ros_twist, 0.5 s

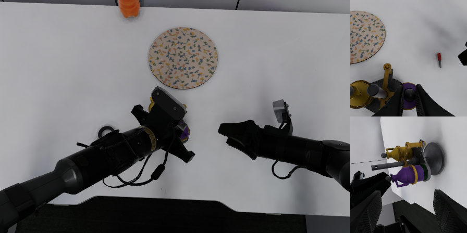R 302 -141 149, 30 86 -42, -14 -39 -91, 60. L 318 -27 155, 46 -48 -75, -66 -75 8, 13. Camera 104 -28 872, 31 1 -95, 4 -100 0

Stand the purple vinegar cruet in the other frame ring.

right_twist: {linear: {x: 0.000, y: 0.000, z: 0.000}, angular: {x: 0.00, y: 0.00, z: 0.00}}
right_gripper: {position: 0.060}
left_twist: {linear: {x: -0.003, y: -0.006, z: -0.003}, angular: {x: 0.11, y: -0.06, z: 0.00}}
left_gripper: {position: 0.000}
